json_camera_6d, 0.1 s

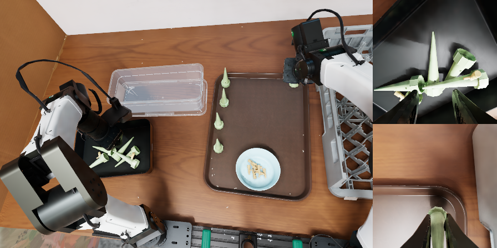R 334 -152 734, 23 -12 96, 97 6 -23, 13. L -221 54 762, 20 39 90, 81 45 -37, 32. Camera 754, -19 -38 -91
{"right": {"position": [0.334, -0.152, 0.734], "rotation": [0.026, -0.991, -0.130, 0.972, 0.056, -0.229], "gripper": 0.013}, "left": {"position": [-0.221, 0.054, 0.762], "rotation": [0.548, -0.804, 0.228, 0.813, 0.449, -0.371], "gripper": 0.032}}

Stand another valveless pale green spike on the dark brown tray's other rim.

{"right": {"position": [0.334, -0.152, 0.735], "rotation": [0.028, -0.991, -0.129, 0.971, 0.058, -0.230], "gripper": 0.007}, "left": {"position": [-0.221, 0.054, 0.762], "rotation": [0.547, -0.806, 0.226, 0.813, 0.448, -0.372], "gripper": 0.033}}
